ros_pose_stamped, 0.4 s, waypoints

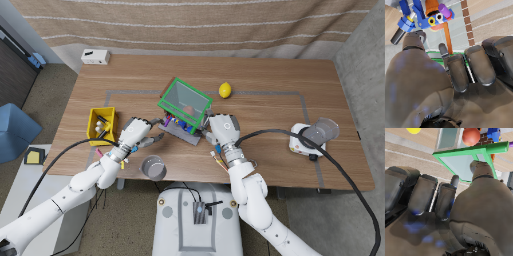R 474 -31 218, 54 30 -79, -84 22 -49, 30, tips -55 -142 236, -52 -181 237, -26 -143 137, -5 -145 133, 14 -152 126. L 478 145 141, 44 -50 -74, 84 -6 54, 29, tips -60 150 217, -60 189 218, -29 154 120, -8 155 117, 11 162 110. Camera 146 2 863, 42 2 -91, 2 -100 -2
right_pose: {position: {x: 0.4738, y: -0.0306, z: 0.2180}, orientation: {x: -0.621, y: 0.713, z: -0.066, w: 0.319}}
right_gripper: {position: 0.0295}
right_thumb: {thumb_x: -0.0550, thumb_y: -0.1423, thumb_z: 0.2364}
right_index: {index_x: -0.0520, index_y: -0.1807, index_z: 0.2369}
right_middle: {middle_x: -0.0257, middle_y: -0.1435, middle_z: 0.1375}
right_ring: {ring_x: -0.0049, ring_y: -0.1454, ring_z: 0.1335}
right_little: {little_x: 0.0144, little_y: -0.1519, little_z: 0.1256}
left_pose: {position: {x: 0.4778, y: 0.1450, z: 0.1406}, orientation: {x: 0.726, y: 0.586, z: 0.016, w: 0.359}}
left_gripper: {position: 0.0288}
left_thumb: {thumb_x: -0.0600, thumb_y: 0.1498, thumb_z: 0.2168}
left_index: {index_x: -0.0596, index_y: 0.1894, index_z: 0.2182}
left_middle: {middle_x: -0.0291, middle_y: 0.1538, middle_z: 0.1203}
left_ring: {ring_x: -0.0081, ring_y: 0.1553, ring_z: 0.1174}
left_little: {little_x: 0.0115, little_y: 0.1615, little_z: 0.1099}

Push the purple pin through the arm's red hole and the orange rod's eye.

right_pose: {position: {x: 0.4662, y: 0.0192, z: 0.2152}, orientation: {x: -0.671, y: 0.623, z: -0.165, w: 0.366}}
right_gripper: {position: 0.0315}
right_thumb: {thumb_x: -0.0548, thumb_y: -0.1427, thumb_z: 0.2363}
right_index: {index_x: -0.0518, index_y: -0.1799, index_z: 0.2367}
right_little: {little_x: 0.0144, little_y: -0.1521, little_z: 0.1255}
left_pose: {position: {x: 0.4860, y: 0.1426, z: 0.1442}, orientation: {x: 0.662, y: 0.636, z: -0.108, w: 0.382}}
left_gripper: {position: 0.0278}
left_thumb: {thumb_x: -0.0600, thumb_y: 0.1497, thumb_z: 0.2169}
left_index: {index_x: -0.0594, index_y: 0.1889, index_z: 0.2181}
left_middle: {middle_x: -0.0290, middle_y: 0.1537, middle_z: 0.1204}
